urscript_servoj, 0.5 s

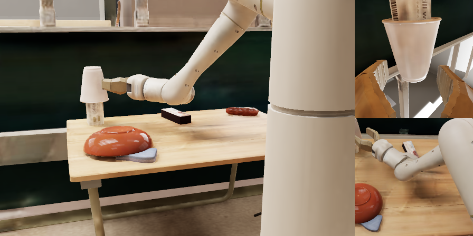R joints 21 66 22 81 -16 -55 -187, 800 230 161, 71 70 4, -70 71 0, 117. Camera -490 403 345, 92 -30 -24, -31 -95 0
servoj([0.3737, 1.1553, 0.3891, 1.4166, -0.2790, -0.9661, -3.2653])
rq_move(45)

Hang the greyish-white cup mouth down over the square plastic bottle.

servoj([0.3707, 1.1188, 0.3934, 1.4279, -0.2687, -0.9482, -3.2631])
rq_move(44)
